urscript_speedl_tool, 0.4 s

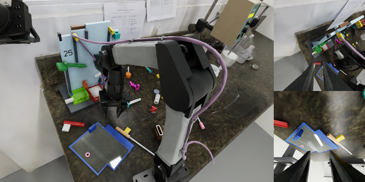R 7 508 316, 1 94 -33, 97 6 22, 38. L -221 257 358, 20 78 60, 95 -30 8, 17. Camera 597, 15 74 66, 98 -20 0

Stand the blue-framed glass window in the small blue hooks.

speedl(in_tool([-0.009, -0.034, 0.017, 0.16, -0.01, 0.69]), a=5) # right
rq_move(163) # right
speedl(in_tool([0.000, 0.000, 0.000, 0.00, 0.00, 0.00]), a=5) # left
rq_move(209) # left
